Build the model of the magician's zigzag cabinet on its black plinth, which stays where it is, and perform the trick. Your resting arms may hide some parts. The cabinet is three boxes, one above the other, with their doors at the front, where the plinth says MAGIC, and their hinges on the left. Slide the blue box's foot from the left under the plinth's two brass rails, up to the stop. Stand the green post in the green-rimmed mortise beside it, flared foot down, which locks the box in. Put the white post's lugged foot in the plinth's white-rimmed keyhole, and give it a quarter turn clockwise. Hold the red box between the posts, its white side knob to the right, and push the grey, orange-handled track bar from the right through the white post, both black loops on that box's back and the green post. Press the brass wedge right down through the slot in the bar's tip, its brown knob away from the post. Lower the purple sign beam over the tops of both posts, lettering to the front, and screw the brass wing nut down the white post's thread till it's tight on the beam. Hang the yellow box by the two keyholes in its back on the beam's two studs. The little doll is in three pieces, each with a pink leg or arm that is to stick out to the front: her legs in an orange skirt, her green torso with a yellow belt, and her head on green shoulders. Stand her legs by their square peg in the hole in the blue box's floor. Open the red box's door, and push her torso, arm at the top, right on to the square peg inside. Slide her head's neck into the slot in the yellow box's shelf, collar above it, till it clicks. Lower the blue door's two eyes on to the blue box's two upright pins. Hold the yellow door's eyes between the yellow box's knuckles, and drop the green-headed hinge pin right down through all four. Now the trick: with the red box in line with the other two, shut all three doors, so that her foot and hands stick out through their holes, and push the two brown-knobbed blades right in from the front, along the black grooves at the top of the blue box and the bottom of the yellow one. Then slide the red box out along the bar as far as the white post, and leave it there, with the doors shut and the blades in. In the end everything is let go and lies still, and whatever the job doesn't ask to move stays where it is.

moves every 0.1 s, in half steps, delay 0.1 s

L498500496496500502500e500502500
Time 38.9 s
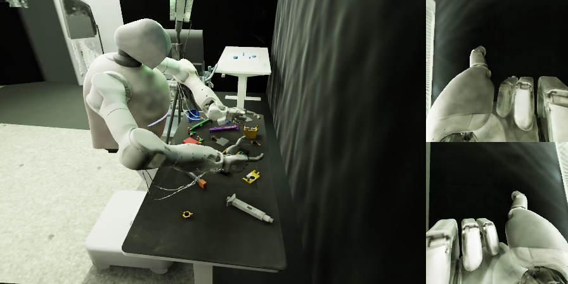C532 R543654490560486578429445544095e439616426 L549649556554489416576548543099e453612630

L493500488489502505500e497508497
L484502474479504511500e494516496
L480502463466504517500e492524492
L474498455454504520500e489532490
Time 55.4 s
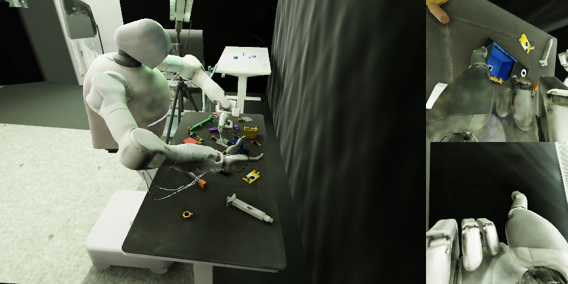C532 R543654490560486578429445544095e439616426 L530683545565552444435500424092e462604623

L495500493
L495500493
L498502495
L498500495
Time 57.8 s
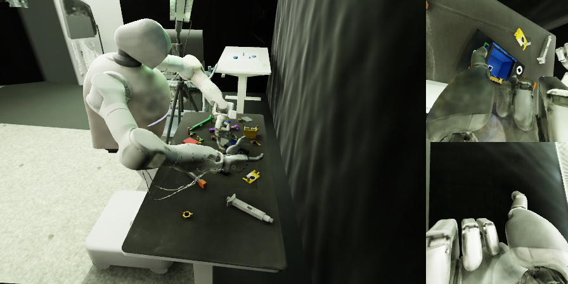C532 R543654490560486578429445544095e439616426 L525683538565551444435500424092e462604622

L495500493e495510502
L496500495e495512502
L496502495
L496502495
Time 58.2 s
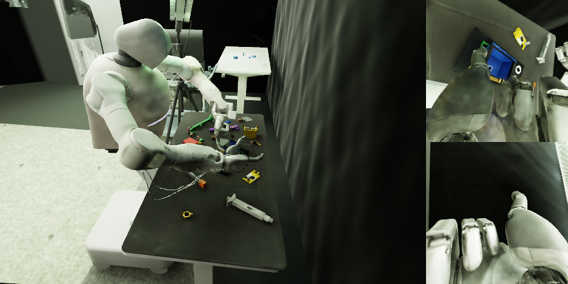C532 R543654490560486578429445544095e439616426 L525683537565551444435500424092e462605622

L495500493
L498500495
L498500495
L498500495
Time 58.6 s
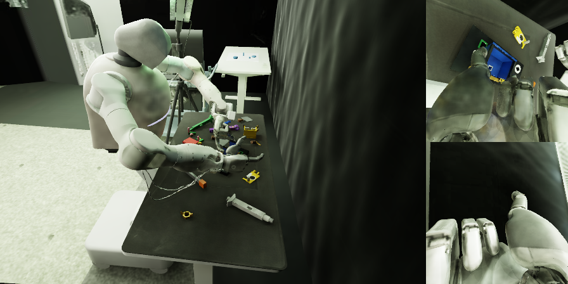C532 R543654490560486578429445544095e439616426 L524683536565551444435500424092e462605622

L495500493
L495500493
L498502495
L498502495
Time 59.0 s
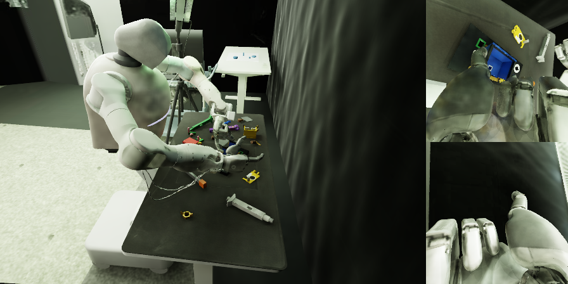C532 R543654490560486578429445544095e439616426 L523683535565551444435500424092e462606622

L495500493e495512502
L496500495e493512503
L500500500
hold
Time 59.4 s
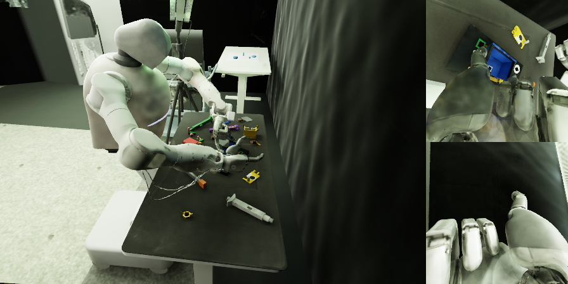C532 R543654490560486578429445544095e439616426 L523683534566551445435500424092e461607622

hold
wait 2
L496480511
L494458522
L491448524
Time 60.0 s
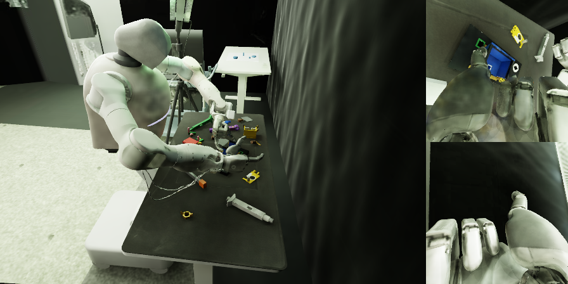C532 R543654490560486578429445544095e439616426 L522680535565551444435500424092e460605624

L486444519
L494466511
L501492506
hold
